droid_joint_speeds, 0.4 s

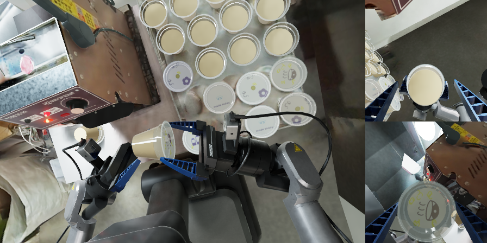R joints 32 -37 8 -102 23 -73 7, 192 -138 278, 49 81 31, 65 -11 -75, 97. L joints 20 16 -31 -106 -48 -54 -23, 197 -74 275, 38 -86 33, -51 11 85, 101. Camera 227 -278 719, 0 21 -98, -30 -93 -20

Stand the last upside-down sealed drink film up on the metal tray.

[-0.59, -0.38, -0.06, 0.42, 0.28, -0.42, -0.09, 0.44, 0.10, 0.48, 0.30, -0.13, 0.16, -0.10, 0.00, 0.00]
